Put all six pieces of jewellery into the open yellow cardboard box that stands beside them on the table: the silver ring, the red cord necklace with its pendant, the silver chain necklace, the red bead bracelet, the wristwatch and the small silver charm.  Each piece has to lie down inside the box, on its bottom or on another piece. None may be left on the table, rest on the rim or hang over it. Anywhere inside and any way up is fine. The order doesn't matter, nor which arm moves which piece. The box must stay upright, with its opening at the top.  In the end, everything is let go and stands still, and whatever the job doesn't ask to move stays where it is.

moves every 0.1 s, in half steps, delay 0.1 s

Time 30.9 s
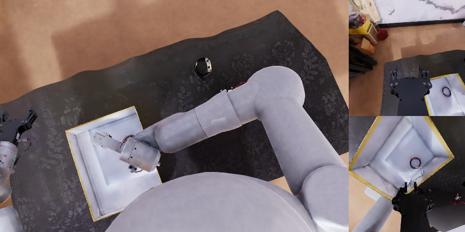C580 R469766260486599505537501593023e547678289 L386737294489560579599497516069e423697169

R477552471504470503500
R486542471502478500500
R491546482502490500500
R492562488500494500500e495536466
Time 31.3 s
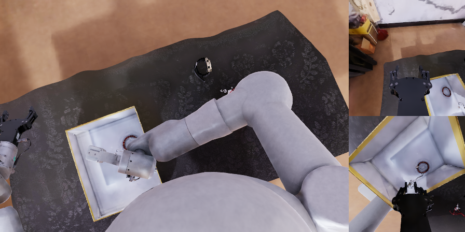C580 R466774256484599505524499597023e543680286 L386737294489560579599497516069e423697169

R496566487500494500500e496542460
R497540485
R498532489
R496534497
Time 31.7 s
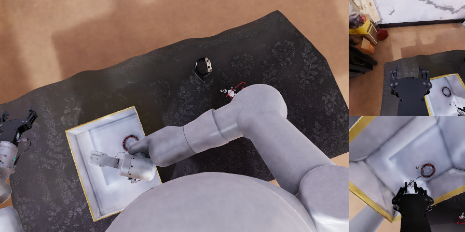C580 R465785255483598505520499598023e542686280 L386737294489560579599497516069e423697169

R501534496
R498526498e503522476
R499522496e507524477
R502518492
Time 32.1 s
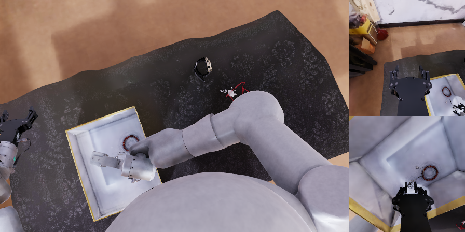C580 R465791255483598505520499598023e541688277 L386737294489560579599497516069e423697169

R500514498
R496510499
R496510497
R498510498e505514485
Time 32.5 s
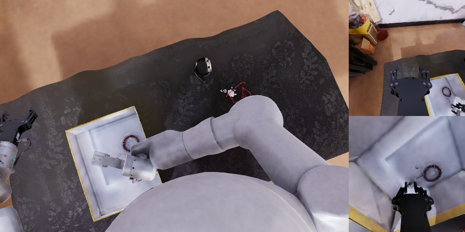C580 R465794255483598505520499598023e541690275 L386737294489560579599497516069e423697169

R498510498e506516483
R501508494
R500504498498500500518
R498500500500500500518
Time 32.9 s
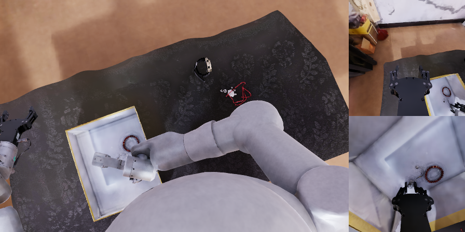C580 R465796255483598504520499598027e542692273 L386737294489560579599497516069e423697169

R498498502500500500513
hold
R496498499
R496498499
